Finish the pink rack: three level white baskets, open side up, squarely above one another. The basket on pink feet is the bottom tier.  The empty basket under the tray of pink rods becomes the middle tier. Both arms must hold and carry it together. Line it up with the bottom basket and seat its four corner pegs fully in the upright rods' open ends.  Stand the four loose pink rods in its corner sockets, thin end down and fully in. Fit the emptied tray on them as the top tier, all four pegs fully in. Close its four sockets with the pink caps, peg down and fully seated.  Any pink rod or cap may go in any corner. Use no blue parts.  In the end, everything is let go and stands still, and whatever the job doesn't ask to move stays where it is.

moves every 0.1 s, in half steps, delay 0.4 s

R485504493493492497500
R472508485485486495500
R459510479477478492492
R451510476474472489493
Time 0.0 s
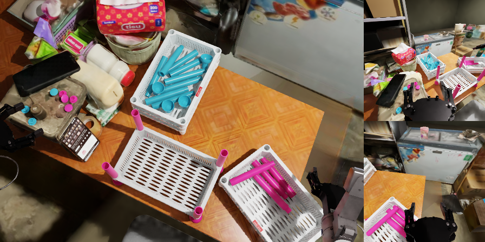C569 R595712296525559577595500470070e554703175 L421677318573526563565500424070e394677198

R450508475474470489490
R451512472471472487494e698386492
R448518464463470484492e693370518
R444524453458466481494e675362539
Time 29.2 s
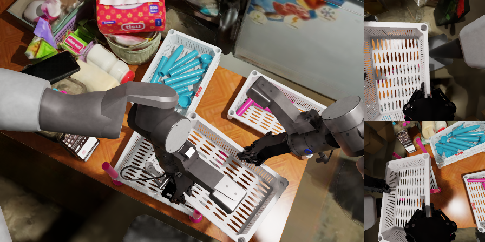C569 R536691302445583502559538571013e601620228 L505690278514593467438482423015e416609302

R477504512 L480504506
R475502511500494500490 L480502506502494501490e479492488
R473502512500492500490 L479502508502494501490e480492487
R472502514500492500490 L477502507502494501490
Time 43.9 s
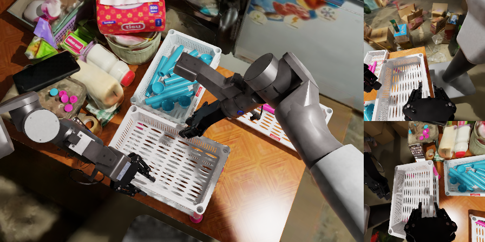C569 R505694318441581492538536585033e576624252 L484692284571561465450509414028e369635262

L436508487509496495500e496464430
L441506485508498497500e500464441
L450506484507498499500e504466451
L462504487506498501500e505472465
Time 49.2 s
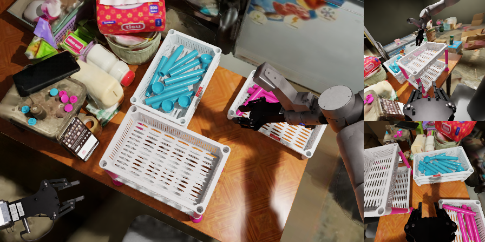C569 R540712334433571523546515587033e590639242 L446697283589525538534518408028e370605244

R523542503510502493500
R514536504507502494500
R508534506507502494500
R506536505504500495500
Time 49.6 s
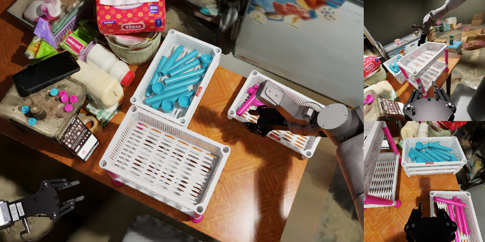C569 R548724336441574533548499588033e592644240 L446697283589525538534518408028e370605244

R503530503504498495500
R501526503
R500522500502500496500
R500520500
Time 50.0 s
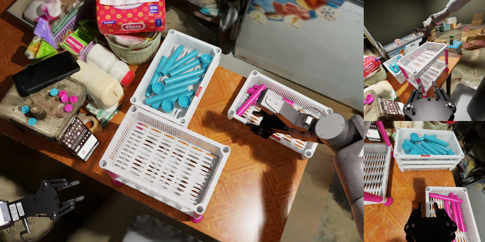C569 R552730338445574538549492587033e592648238 L446697283589525538534518408028e370605244

R500520500503500497500
R499520502
R499518497
R499510497
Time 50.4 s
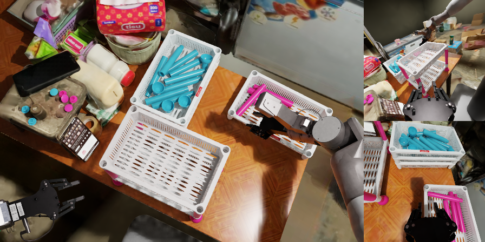C569 R553734339446574540549489586033e591650239 L446697283589525538534518408028e370605244

R497506497
R496506498
R496504498
R497504497
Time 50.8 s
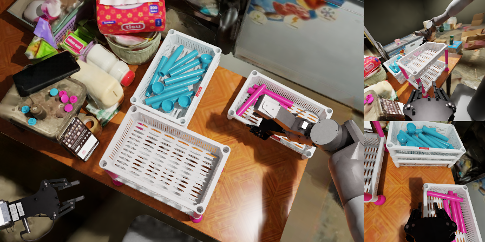C569 R553737339447574542550487586033e590651239 L446697283589525538534518408028e370605244

R497504497
R497504497
R497504497
R497504497
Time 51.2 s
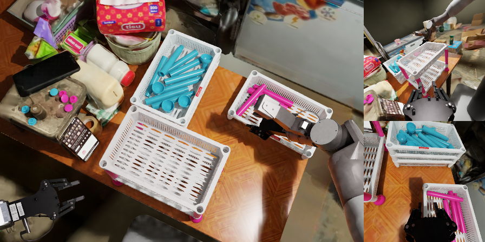C569 R553737339447574542550487586033e590652239 L446697283589525538534518408028e370605244

R497504497
R497504497
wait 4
R495514502
R491526505
R489534504
R491534505
R494526504
R495516502
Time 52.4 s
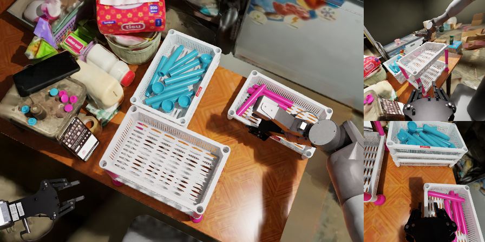C569 R553739339447574542549487586033e589653240 L446697283589525538534518408028e370605244

R497506501501500498467
R500502500501500498467
R502500501500500500479
R504500500500502500490
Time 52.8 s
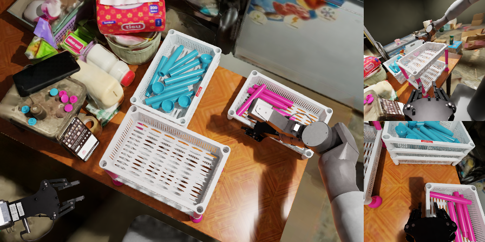C569 R551744340447574541549487586033e585656242 L446697283589525538534518408028e370605244

R504500502500502500490
R502500501500500500490
R504488500
R502474501
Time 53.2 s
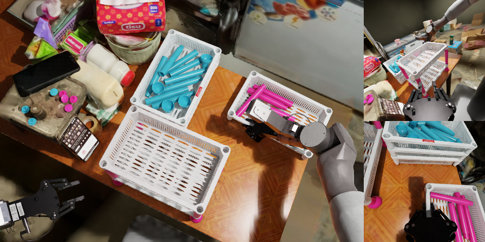C569 R550745340447574542549486586012e585657242 L446697283589525538534518408028e370605244

R504466502
R506462505
R506474505
R504484506
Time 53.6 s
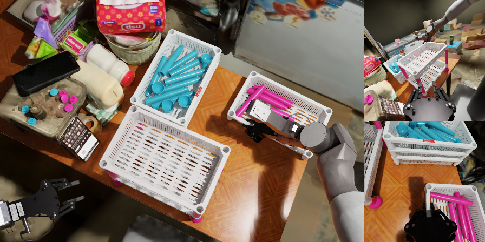C569 R550744339447574541549487586012e585656241 L446697283589525538534518408028e370605244

R504492506
R504494506
R504494506
R504494506
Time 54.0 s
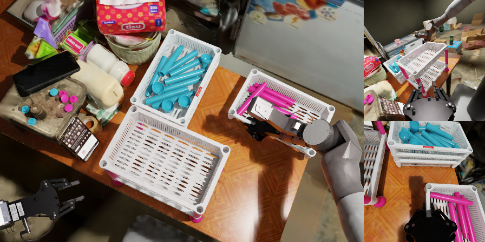C569 R550740339447575541548487587012e588653240 L446697283589525538534518408028e370605244

R504494506
R504494506
R502494505
R500494504
R500494504
R500494504
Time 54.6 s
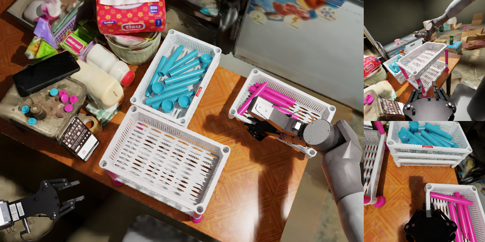C569 R551740339448575541548487586012e588653240 L446697283589525538534518408028e370605244

R500494504
R500492504502512501490
R501492503500522500490
R502492496500528500490
R503490499502534501490
R502490496502536501490
R498492495500534500490
R497494492499534502490
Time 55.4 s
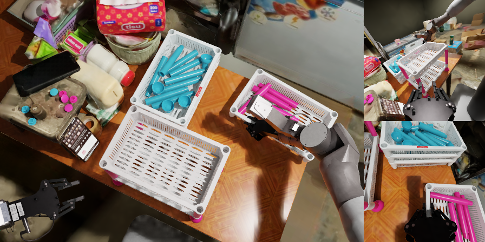C569 R551739340453575547558486581012e591652238 L446697283589525538534518408028e370605244

R496494494499536502490
R498498490500536500490
R493498486500534500490e501538478
R492500483500534500490e496544479
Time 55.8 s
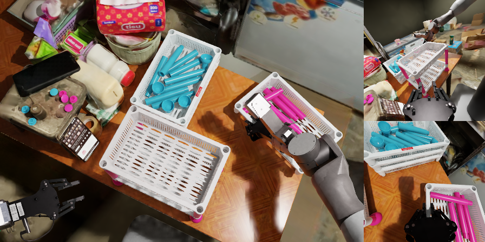C569 R552738340467575558576485563012e596652233 L446697283589525538534518408028e370605244

R491502481501536503490
R488506477499536502490
R487506475499536502490
R483504475499534502490
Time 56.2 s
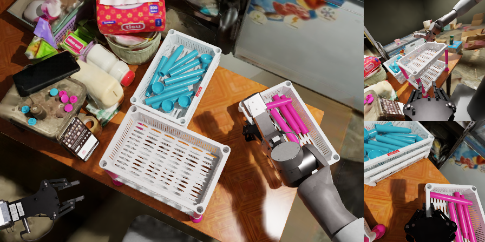C569 R552737339484575565590484541012e596657229 L446697283589525538534518408028e370605244

R481508474499534502490
R484518482500522500490
R485526489501510503490
R496526494e485524493
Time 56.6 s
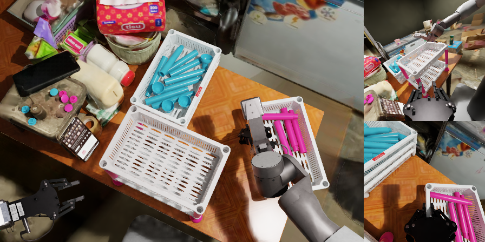C569 R552737335503574567598484514012e594665227 L446697283589525538534518408028e370605244

R502522496498504499490
R497520497498504499490
R496516498500504500490
R499516497500504500490
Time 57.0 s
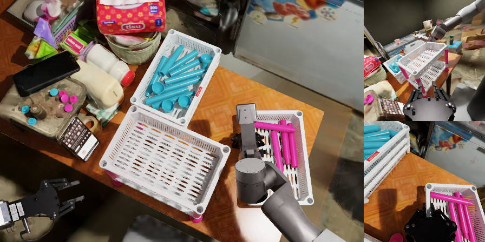C569 R550740331511574566599485501012e590671227 L446697283589525538534518408028e370605244

R501516498500504500490
R501512498
R498506499501502498523
R501506498501502498523
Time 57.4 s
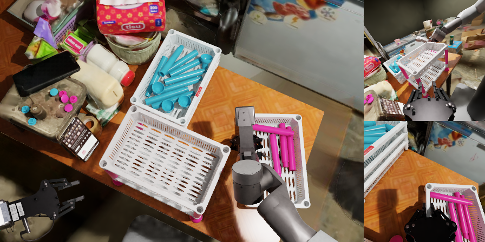C569 R550744331513574566599485498012e588674226 L446697283589525538534518408028e370605244

R499504497500500500519
hold
hold
hold
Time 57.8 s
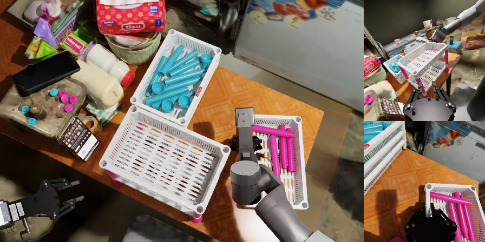C569 R550745331514574566599484496022e587675226 L446697283589525538534518408028e370605244

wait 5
R498484495
R497468488
R508446492495494496500
R521434498492490492500
R542444519489484486500
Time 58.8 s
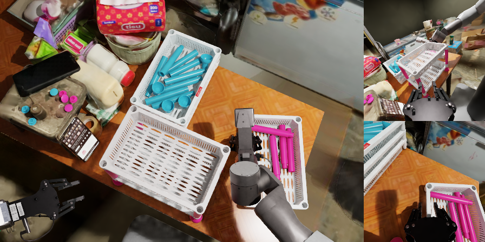C569 R550745330514574566599484496033e587675226 L446697283589525538534518408028e370605244

R554464531484478482500
R561476536483476479500
R557478534486476478500e506448531
R545480527484476477500e501448533
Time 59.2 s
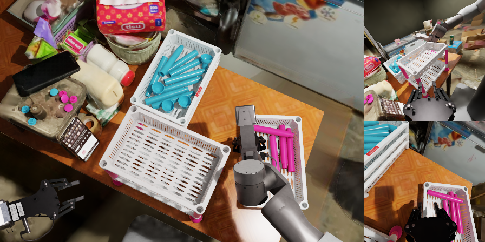C569 R551737328513577562598480504033e591670226 L446697283589525538534518408028e370605244

R532482521483476479500
R522482519483474479500
R518484514484474477500
R510486511484474477500
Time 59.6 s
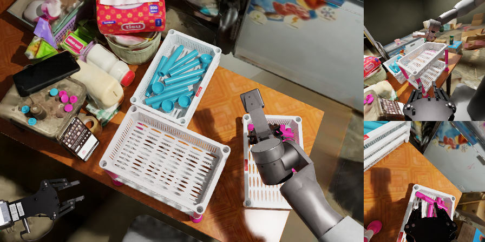C569 R561734333514583554592469524033e593660231 L446697283589525538534518408028e370605244

R505488509483474479500
R505488509483474479500e469430541
R506486507484474477500e464430541
R507484510485472476500
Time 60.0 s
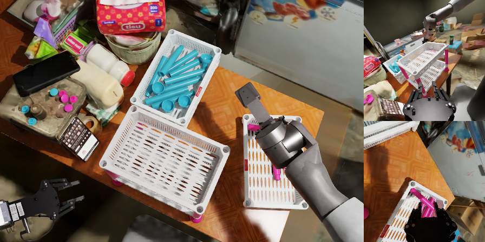C569 R565732334516588545581462545033e591649239 L446697283589525538534518408028e370605244

R505486509486472478500
R503488508486474478500
R504488506484474477500
R501488507483472479500
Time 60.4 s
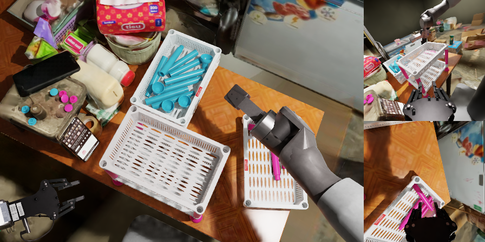C569 R566732334521591536565459565033e585638246 L446697283589525538534518408028e370605244

R503488508483472479500
R503498508489480484500
R500506509496488489500e489518506
R500512504496492494500e499530502
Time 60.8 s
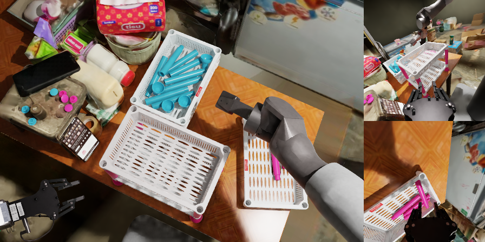C569 R566731334527592529545461581033e577630251 L446697283589525538534518408028e370605244

R494518499495496498500
R497516501495494496500
R495514502495492496500
R496510500e503522499
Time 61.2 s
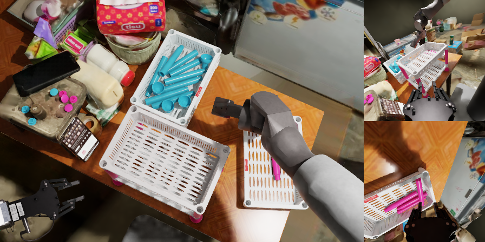C569 R567731335534590526529463588033e571629254 L446697283589525538534518408028e370605244

R497502503e506520496
R493502501
hold
hold
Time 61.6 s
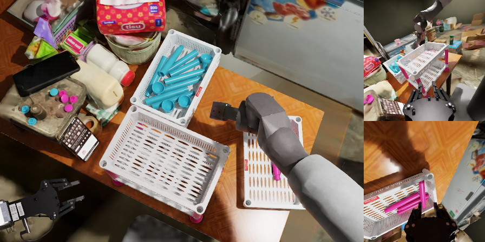C569 R567734335535590525525466591033e570632255 L446697283589525538534518408028e370605244

hold
hold
hold
hold
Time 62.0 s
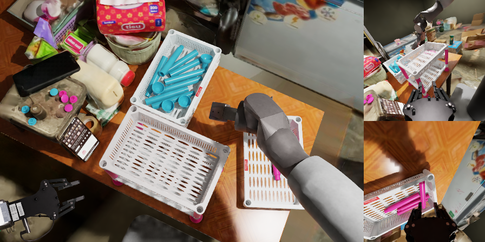C569 R567734335535590524525466591033e571635255 L446697283589525538534518408028e370605244

hold
R500522500
R500542500
R496554498500502500500
R496556498
R498550499e491552496
R499542497e494548495
R494534493
R500524496
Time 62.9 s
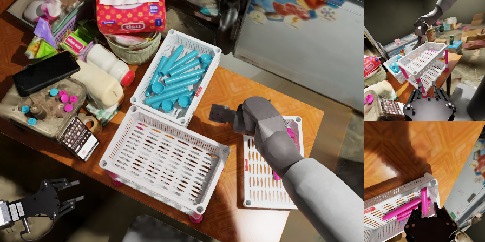C569 R567741335535590525526465590033e569640255 L446697283589525538534518408028e370605244

R499512502
R497506503
R499504506500500500483
R501502512500500500482
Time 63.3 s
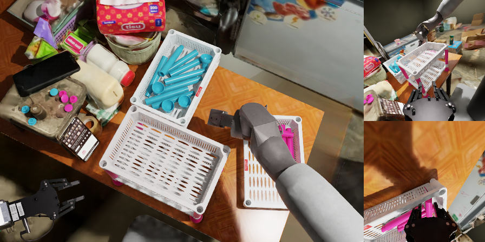C569 R567749335535590524526466590033e568647254 L446697283589525538534518408028e370605244

R500500509500500500472
R498500504501500498480e501510498
R498502499501498498481e503508497
R496504498499500502481
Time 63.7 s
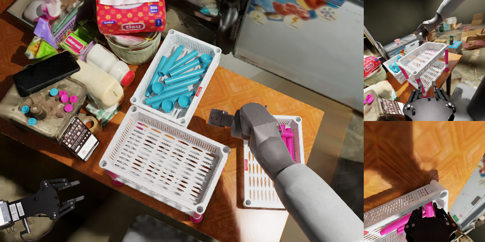C569 R567750336535591524527466590025e567648254 L446697283589525538534518408028e370605244

R501502498499500502481
R503470499
R498440499
R504420506
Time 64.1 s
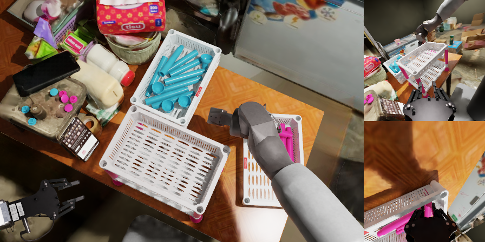C569 R567750337536590525526465590020e566649254 L446697283589525538534518408028e370605244

R502418505
R501448503
R501478503e511496496
Re506510496
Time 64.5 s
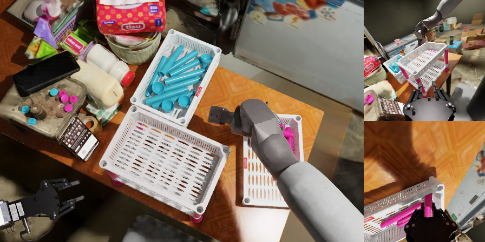C569 R567744336535591524526466590020e569645254 L446697283589525538534518408028e370605244

R499504497
hold
hold
hold
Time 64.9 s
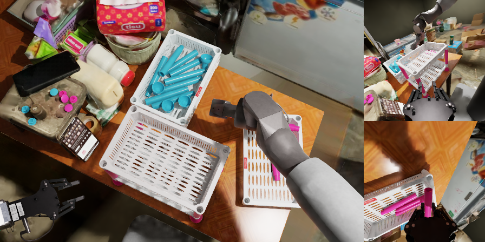C569 R567735337535590525526465590020e572639254 L446697283589525538534518408028e370605244

hold
R479480497500496509490
R456460496501490518490
R432434496501484527490
R419420495501482531490
R415414495501482533490
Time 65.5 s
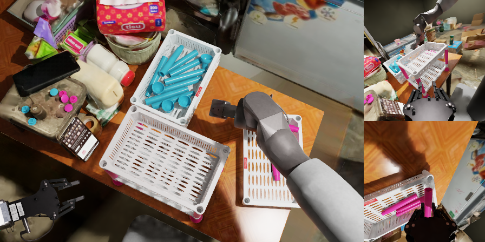C569 R566735336534591524526466590020e573639253 L446697283589525538534518408028e370605244

R417414496501482533490
R417414496502482534490
R417414496502482534490e523492484
R416416493501482533490e516498488
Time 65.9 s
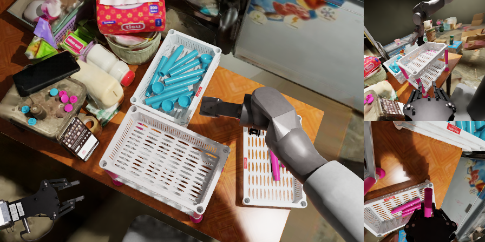C569 R552723334513596526522471593020e579633250 L446697283589525538534518408028e370605244

R413418494502482536490
R411424489499482537490
R412426487500482535490
R410432482500484535490
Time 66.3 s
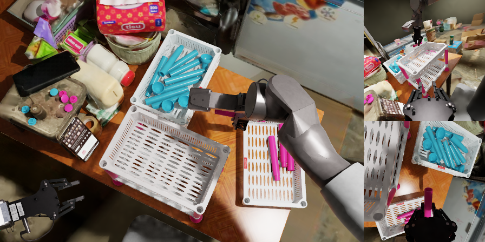C569 R535707333487596527516476596020e584629247 L446697283589525538534518408028e370605244

R407438474497484536490
R416452471497486531490
R428464475497490527490
R431470474496490524490
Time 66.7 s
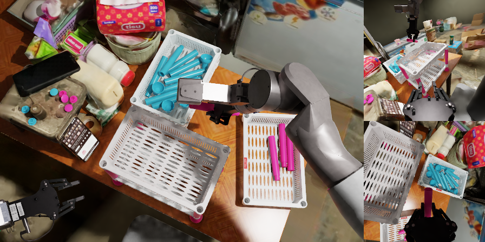C569 R517691331461589523510479597020e585629246 L446697283589525538534518408028e370605244

R430474471496490524490
R428478466496490524490
R429482464495490526490
R453488477495494515490
